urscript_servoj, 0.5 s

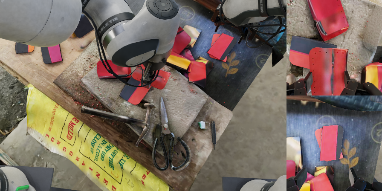R joints -4 15 14 -128 -6 141 43, 533 -292 124, -1 -1 -100, -49 -87 2, 83. L joints -28 21 -20 -125 15 145 -132, 380 -34 95, 4 1 -100, 95 -30 3, 64. Camera -1 1 876, 37 -2 -93, 5 -100 4
servoj([-0.0666, 0.2545, 0.2382, -2.2359, -0.1066, 2.4628, 0.7565]) # right
rq_move(16) # right
servoj([-0.4839, 0.3728, -0.3518, -2.1772, 0.2695, 2.5298, -2.3089]) # left
rq_move(72) # left

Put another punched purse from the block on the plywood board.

rq_move(15) # right
servoj([-0.3084, 0.2145, -0.3614, -2.3452, 0.1424, 2.5492, -2.0410]) # left
rq_move(122) # left
